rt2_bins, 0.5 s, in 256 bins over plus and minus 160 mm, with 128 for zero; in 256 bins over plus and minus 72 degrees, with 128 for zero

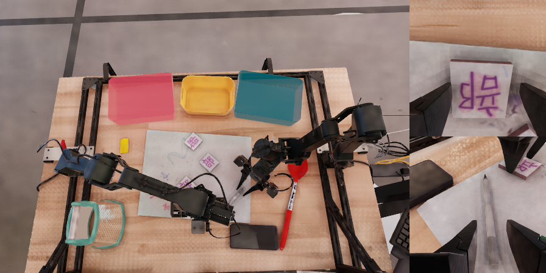R -100 -129 40, -60 63 -49, 72 69 0, 23. L -155 23 20, 0 -1 -100, 2 100 -1, 58. Camera -220 -9 972, 33 1 -94, -3 -100 -2

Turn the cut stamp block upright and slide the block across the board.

0 128 128 128 128 128 128 180 135 203 126 128 128 128 101
